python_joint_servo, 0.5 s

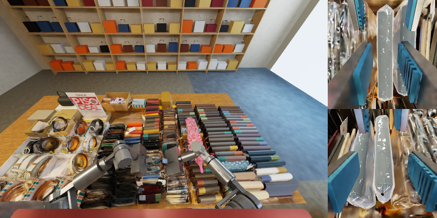R joints 124 -110 72 37 53 -64 93, 297 40 94, -8 83 -56, 100 7 -4, 48. L joints -98 -93 145 -98 -14 87 26, 294 83 116, 3 -34 -94, -99 -11 0, 25. Torso joints 305. Base. Camera 58 -1 841, 71 0 -70, 0 -100 1
right.servo_j([2.172, -1.916, 1.260, 0.649, 0.930, -1.121, 1.618])
right.gripper.move(0.048)
left.servo_j([-1.706, -1.625, 2.531, -1.703, -0.244, 1.516, 0.460])
left.gripper.move(0.025)
torso.move(0.305)
base.move(0.000, 0.000, 0.000)

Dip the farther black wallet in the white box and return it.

right.servo_j([2.171, -1.914, 1.258, 0.648, 0.928, -1.120, 1.611])
left.servo_j([-1.678, -1.615, 2.520, -1.613, -0.228, 1.405, 0.497])
left.gripper.move(0.021)
base.move(0.000, 0.000, 0.001)
